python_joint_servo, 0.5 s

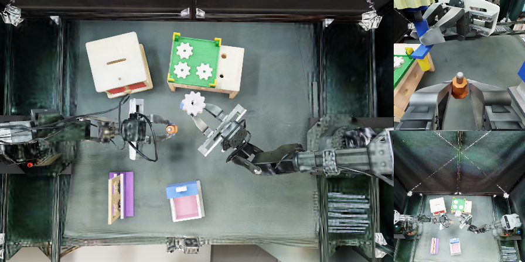R joints 8 7 39 -121 64 144, 98 -3 219, 66 75 0, -75 66 0, 17. L joints 10 -12 53 25 -18 -17, 42 58 166, 1 -91 -42, -100 1 -5, 20. Camera -2 2 884, 6 -2 -100, 0 -100 2
right.servo_j([0.136, 0.117, 0.684, -2.115, 1.112, 2.520])
right.gripper.move(0.017)
left.servo_j([0.171, -0.211, 0.932, 0.444, -0.316, -0.299])
left.gripper.move(0.020)

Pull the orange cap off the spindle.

right.gripper.move(0.000)
left.servo_j([0.199, 0.017, 0.922, 0.478, -0.469, -0.296])
left.gripper.move(0.000)
